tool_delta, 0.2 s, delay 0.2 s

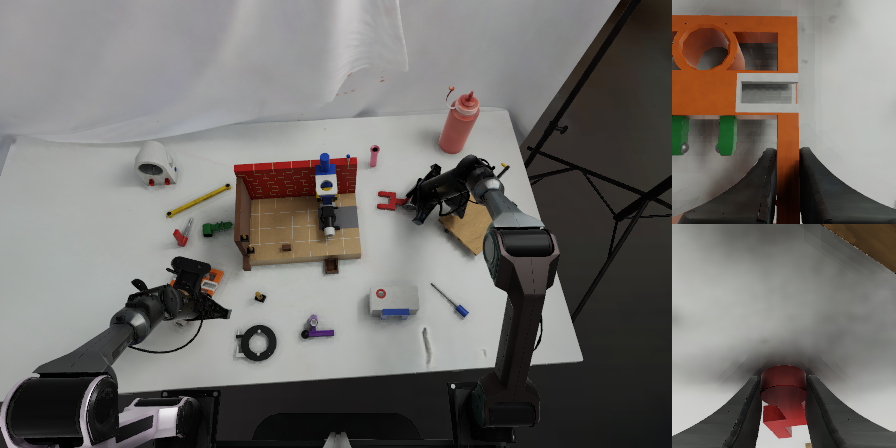R 182 923 495, -46 87 18, -36 0 -93, 25. L -298 900 227, 7 97 25, 97 -1 -26, 11. Camera 940, -1 91 42, 100 1 0

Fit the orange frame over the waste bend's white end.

R485499472500501500475 L507501469500500500489
